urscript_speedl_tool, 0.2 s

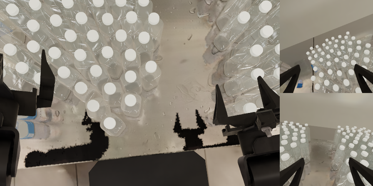R 201 557 106, -17 14 98, 98 -11 18, 82. L -205 417 133, -7 35 93, 95 32 -5, 100. Camera 872, 0 99 16, 100 0 0

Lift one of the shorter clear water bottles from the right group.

speedl(in_tool([-0.177, -0.047, -0.081, -0.34, 0.02, 0.26]), a=5) # right
rq_move(65) # right
speedl(in_tool([0.000, 0.000, 0.000, 0.00, 0.00, 0.00]), a=5) # left
rq_move(2) # left
